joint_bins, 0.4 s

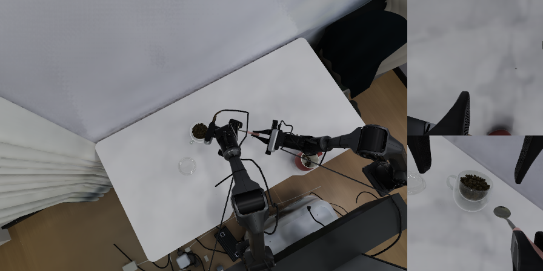R joints 41 134 -59 1 -49 -16, 396 53 178, 69 63 -36, 72 -65 24, 11. L joints -13 126 -93 -14 57 -47, 422 154 188, 1 -24 -97, 65 -74 18, 99. Camera 273 373 1335, 19 -11 -98, -49 -87 0

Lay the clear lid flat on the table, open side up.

117 111 145 128 136 126 0 145 121 153 142 104 168 255
